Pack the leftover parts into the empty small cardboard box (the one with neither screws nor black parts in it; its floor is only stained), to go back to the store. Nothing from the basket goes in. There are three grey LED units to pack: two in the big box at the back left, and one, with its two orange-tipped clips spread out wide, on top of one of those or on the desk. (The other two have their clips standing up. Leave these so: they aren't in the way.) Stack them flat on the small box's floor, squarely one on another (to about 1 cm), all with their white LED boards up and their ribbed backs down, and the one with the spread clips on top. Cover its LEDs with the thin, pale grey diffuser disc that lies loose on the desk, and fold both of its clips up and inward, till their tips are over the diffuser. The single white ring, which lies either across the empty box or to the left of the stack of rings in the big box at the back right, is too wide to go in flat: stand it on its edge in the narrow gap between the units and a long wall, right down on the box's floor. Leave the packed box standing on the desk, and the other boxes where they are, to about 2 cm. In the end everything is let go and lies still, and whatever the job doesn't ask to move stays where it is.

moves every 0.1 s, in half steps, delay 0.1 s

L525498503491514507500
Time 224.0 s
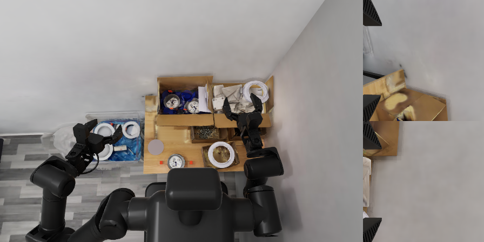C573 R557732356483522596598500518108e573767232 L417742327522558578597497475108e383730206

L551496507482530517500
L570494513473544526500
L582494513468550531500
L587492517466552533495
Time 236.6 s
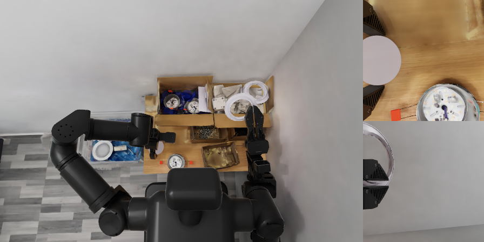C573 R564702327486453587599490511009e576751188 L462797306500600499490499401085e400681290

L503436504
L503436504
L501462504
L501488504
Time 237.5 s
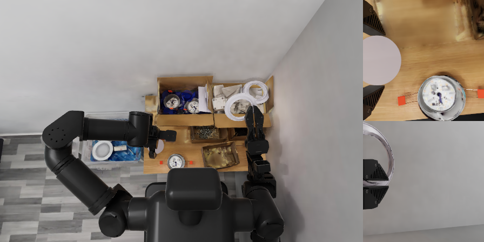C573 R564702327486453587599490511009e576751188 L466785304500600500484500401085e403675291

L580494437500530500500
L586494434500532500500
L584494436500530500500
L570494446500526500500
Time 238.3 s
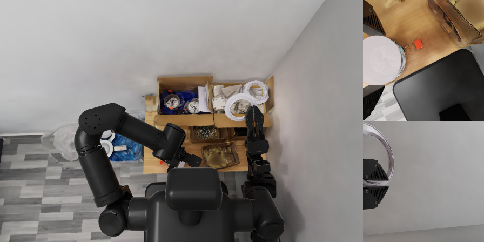C573 R564702327486453587599490511009e576751188 L489783285500600500456500410085e426674302

hold
hold
L500520500
L500542500
L497540496
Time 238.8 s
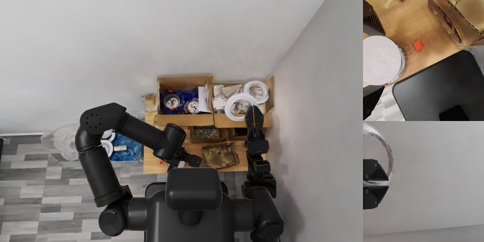C573 R564702327486453587599490511009e576751188 L489787286500600500456500410085e426676302

L497528494
L500514498
L500506498
hold
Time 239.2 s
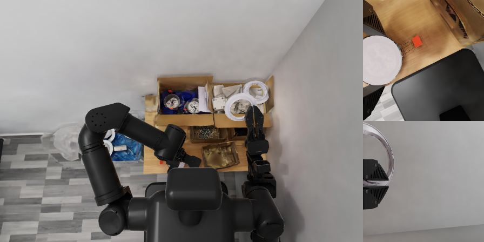C573 R564702327486453587599490511009e576751188 L489791285500600500456499410085e427679303

hold
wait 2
L500500500500500500514
L500500500500500500511
L500500500500500500508
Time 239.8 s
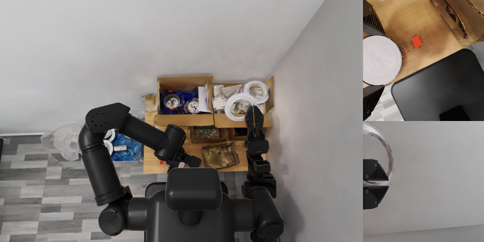C573 R564702327486453587599490511009e576751188 L489791285500600500456500410092e427679303

hold
hold
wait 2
L502468502500502500495
L504434501500504500495
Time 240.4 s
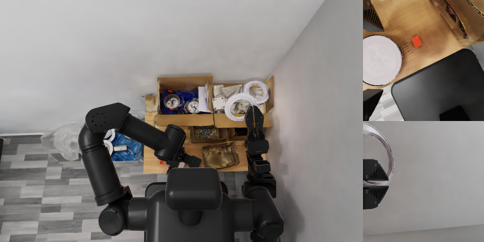C573 R564702327486453587599490511009e576751188 L489789285499600499456498410094e427677303

L537410507497528494481
L568402509493550491483
L588418510490566489470
L595438516490572489477
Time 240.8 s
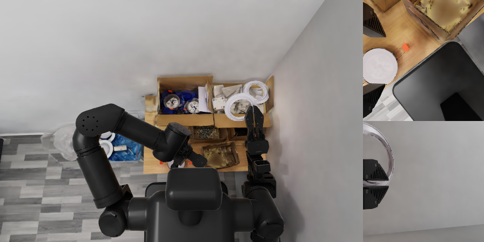C573 R564702327486453587599490511009e576751188 L499773286503600494434497425076e428668300

L593460514489572491468
L595468516487570490477
L580478511487556492475e552548525
L566480511491544493484e545552522
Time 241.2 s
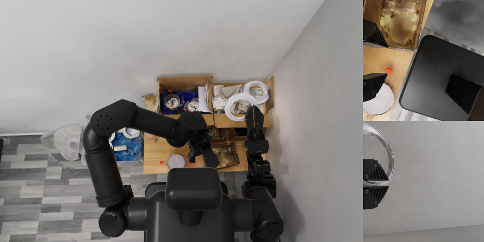C573 R564702327486453587599490511009e576751188 L519764288503598482404498473039e438668302

L541488503495524495491
L516496502497506496500
hold
hold
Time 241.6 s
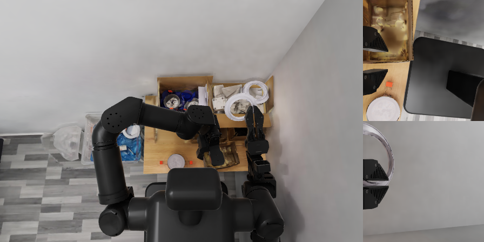C573 R564702327486453587599490511009e576751188 L524763288504598479401500483031e443674304

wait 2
L498522500
L498544498
L493558495500500502493
L493556495500500502493
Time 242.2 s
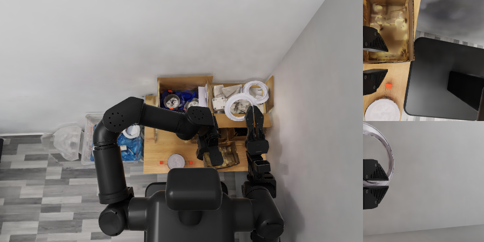C573 R564702327486453587599490511009e576751188 L524768289504598480401501483030e443676305

L495534495498500502471e497538508
L497512496498500500474e495528507
L503500496498500498484
hold
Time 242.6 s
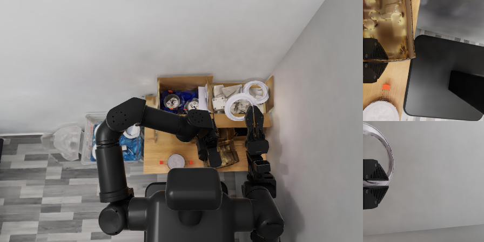C573 R564702327486453587599490511009e576751188 L523774288504598479401500483003e443681306

hold
hold
L498474498500504500498
L496448497500506500498
L496436501502506500498
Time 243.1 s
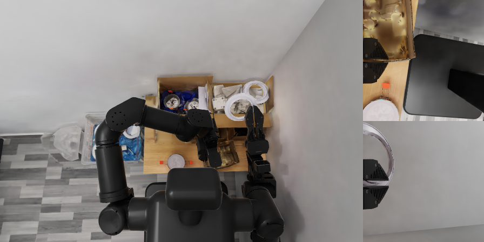C573 R564702327486453587599490511009e576751188 L523769288503598479401499485003e442680305

L496438499502508500498e483486496
L498462500e488500500
L502488498
hold
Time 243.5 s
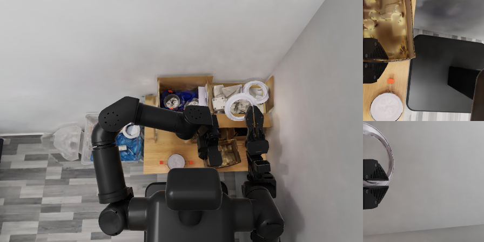C573 R564702327486453587599490511009e576751188 L522761288502598479401500489003e440677305

hold
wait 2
L468498502500504500498
L438498504500508500498
L412498508500510500498
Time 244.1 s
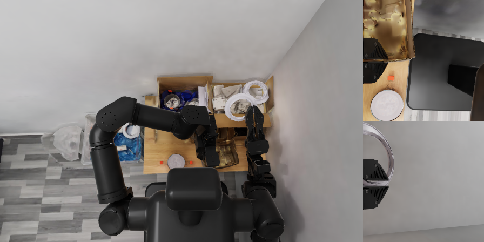C573 R564702327486453587599490511009e576751188 L518761288502598479400500491003e436677304

L402498505500510502498
L392498510500508502498
L388498511500508500498
L387500513500506500498
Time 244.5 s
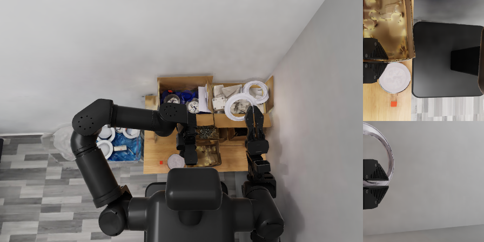C573 R564702327486453587599490511009e576751188 L495761290500598480400500498003e416677298

L389502513500506500498
L389502513498506500498
L389500513498506500498
L391500517500504500498
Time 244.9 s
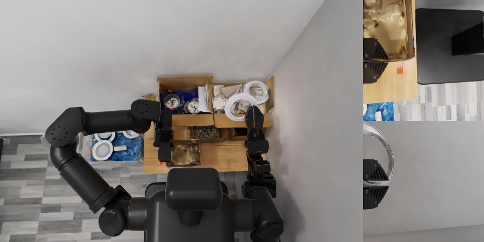C573 R564702327486453587599490511009e576751188 L472761293499598479400500504003e398680288

L392500521500504500498
L399502532500504500498
L407504541
L414506550500502500498e483500478
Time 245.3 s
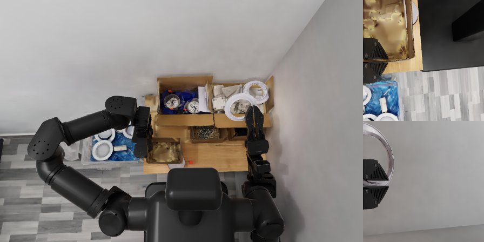C573 R564702327486453587599490511009e576751188 L454761298498598479400500507003e388683280

L418508553500502500498e495496491
L440522550
L461538540500500502498
L498542529
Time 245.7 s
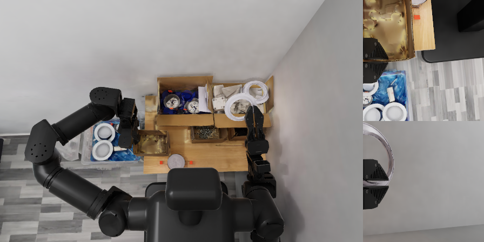C573 R564702327486453587599490511009e576751188 L439765308498598480400500510003e387685279

L524538527
L542526529
L547516532
L546512528
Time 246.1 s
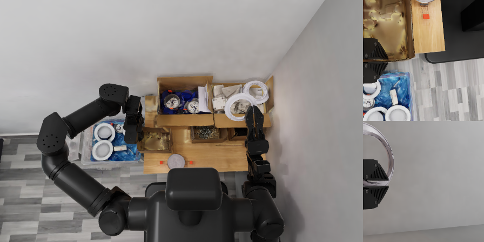C573 R564702327486453587599490511009e576751188 L446771314497598479400499510003e392686285

L539512521
L530512510
L523512503
L512506500
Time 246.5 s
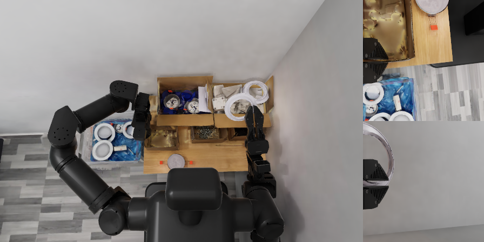C573 R564702327486453587599490511009e576751188 L452774316497598479400499510003e397687290

L504502501
hold
hold
L500500500500500500520
L500500500500500500520
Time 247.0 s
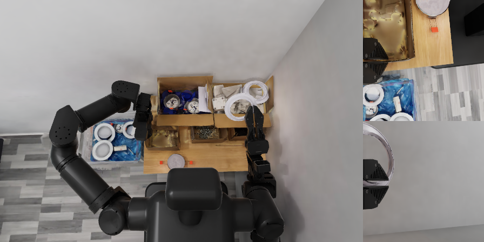C573 R564702327486453587599490511009e576751188 L453774316497598479400499510005e398687290

L500500502500500500516
L500500502500500500506
hold
hold
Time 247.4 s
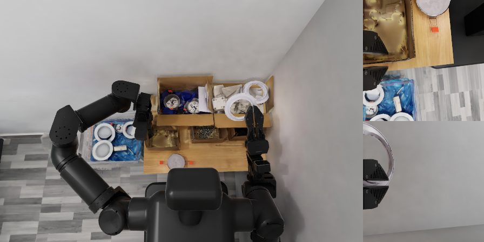C573 R564702327486453587599490511009e576751188 L453774316497598479400499510021e398686290

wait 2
L500468500500498500511
L500434500500498500511
L513410520502474500517
L525402535502450498512
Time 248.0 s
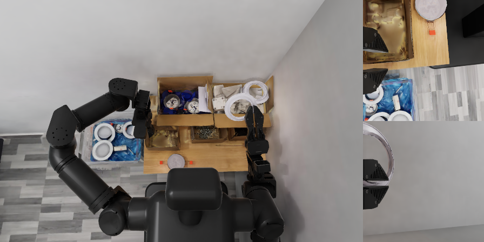C573 R564702327486453587599490511009e576751188 L454763317499598478400500502032e397682289

L528404547502434498515
L531410552502428500510
L535426552500426500513e504448483
L537438552500426498509e508450485
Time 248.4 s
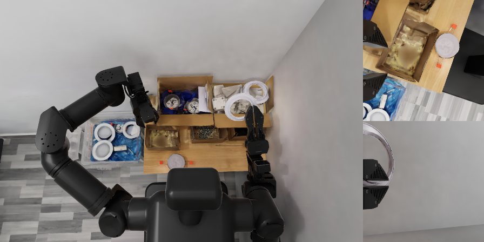C573 R564702327486453587599490511009e576751188 L462745327512597481412501452048e396674285

L533464550500424500513
L533480550500424500510
L532494546500426500513
L535496548500426500510
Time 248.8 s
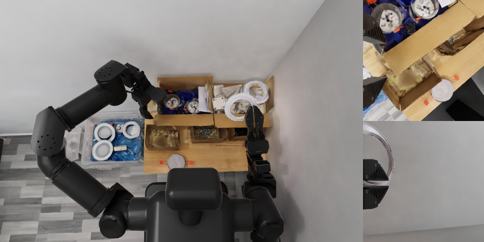C573 R564702327486453587599490511009e576751188 L469740338522597490452502412062e399667285

L535506548498426500513
L537512548500426500510
L535532548500426500513
L535548548498426498509
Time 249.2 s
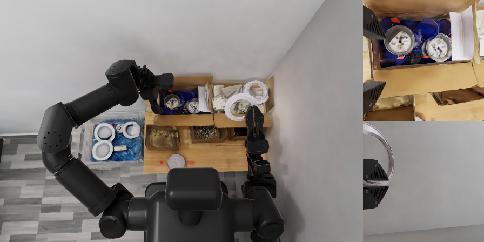C573 R564702327486453587599490511009e576751188 L477743349525597503505502400076e406666289

L535566548498426498513
L535572548498426498509
L531564536496440499510
L524552531497452496507
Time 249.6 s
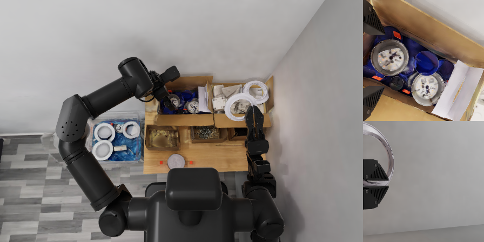C573 R564702327486453587599490511009e576751188 L483757358521597514554501416089e414673297

L513528519498474498500
L503508506498492500500
hold
hold
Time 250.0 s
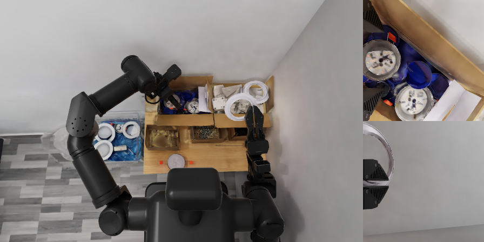C573 R564702327486453587599490511009e576751188 L485760361520597516563500422093e417678300

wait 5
L500528500
L500556502
L497570496
L497562494
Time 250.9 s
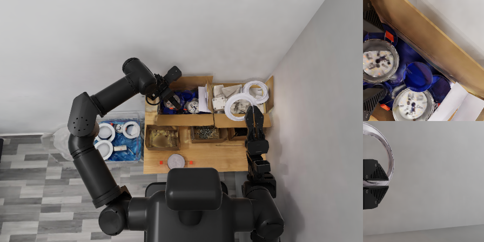C573 R564702327486453587599490511009e576751188 L485768361520597516563500422093e417681300

L497534496500502500476
L497514496500502500476
L500502498500500500480
L500502498500500500489
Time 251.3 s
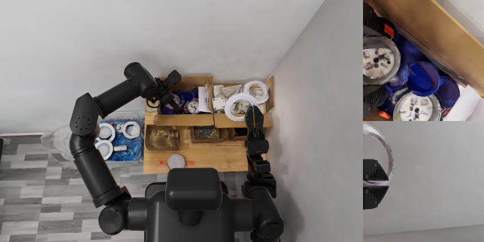C573 R564702327486453587599490511009e576751188 L485772361520597516563501422081e416684301

L500502498500500500489
L500502498500500500489
L500478498
L502454498
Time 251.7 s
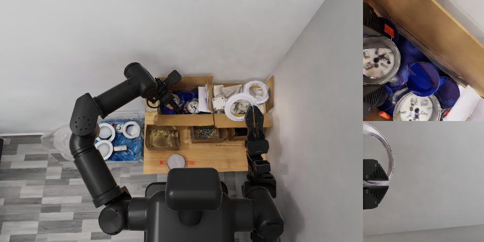C573 R564702327486453587599490511009e576751188 L485771360519597516563500422081e417682300

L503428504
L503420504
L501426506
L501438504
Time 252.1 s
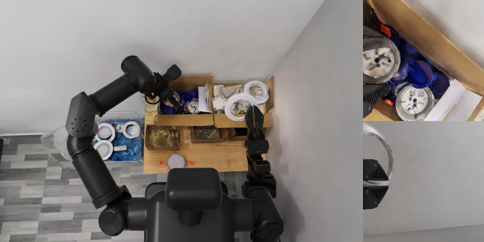C573 R564702327486453587599490511009e576751188 L485757361520597516563500422076e417676299

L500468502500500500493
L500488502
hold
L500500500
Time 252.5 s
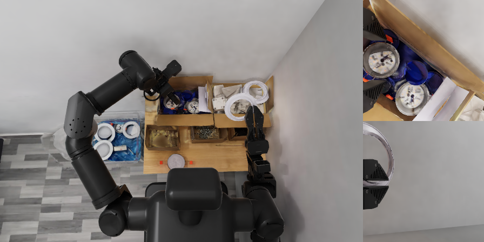C573 R564702327486453587599490511009e576751188 L485752361520597516563500422070e418673299

hold
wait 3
L500506500500500500460
L498512500500500500460
L500516498500500500461
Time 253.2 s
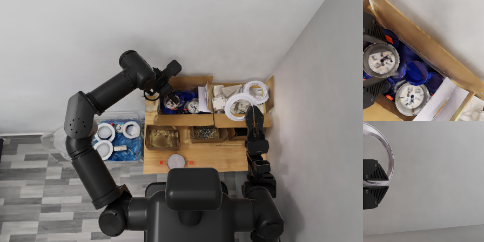C573 R564702327486453587599490511009e576751188 L485753361520597516563500422052e418673299

L498520498500500500479
L499520496500500500504
L498520498500500500508e500494498
L499518496498500498519e502492498
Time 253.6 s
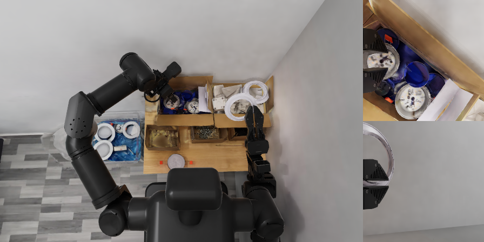C573 R564702327486453587599490511009e576751188 L485757361520596517563500422031e417674299

L496516499500500500514
L500516498500500500521
L500518498498502500515
L500520498498502500522
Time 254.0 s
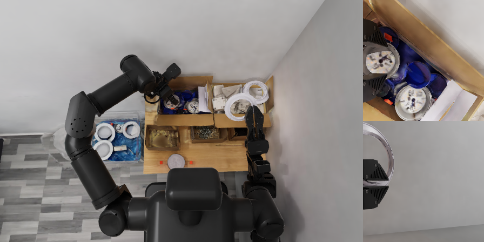C573 R564702327486453587599490511009e576751188 L485759361520597516562500422053e417674299

L500518498500500500515
L500518498500500500522
L499518496500500500515
L500520498500500500522
